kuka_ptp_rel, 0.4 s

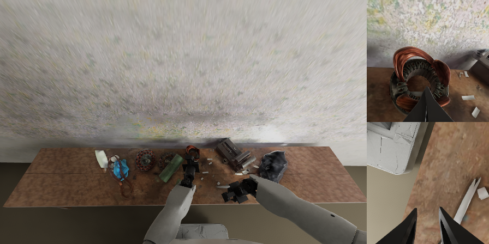R joints -5 -49 54 91 28 -8 53, 310 -222 45, -9 25 -96, 94 34 0, 30. L joints -4 2 -28 -66 20 -12 -10, 536 -8 75, 91 -22 -34, -14 -96 24, 0. Torso joints -289. Base. Camera 161 60 968, 60 0 -80, 0 -100 0

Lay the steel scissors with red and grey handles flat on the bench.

R: PTP_REL {A1 0.11, A2 2.67, A3 -6.69, A4 -5.59, A5 -7.36, A6 -7.62, A7 -2.43}
R: GRIP(31.8)
